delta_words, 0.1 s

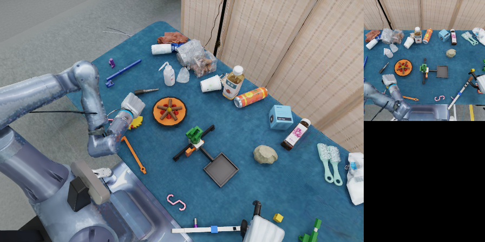R 202 680 41, -6 75 65, 38 -59 71, 57, tips -10 89 127, -22 136 145, -24 79 88, -41 80 79, -57 82 66. L -218 792 437, -27 96 2, 44 11 89, 89, tips 4 81 139, 18 155 150, 19 78 80, 37 82 73, 54 83 64. Camera 850, 0 89 46, 100 0 0

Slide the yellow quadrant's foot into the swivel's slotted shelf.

R right 0 tipaway 0 close 3t500500500i500500500r500500500 L right 4 down 2 near 6 tipaway 4 ccw 9 close 1t500500500i500500500
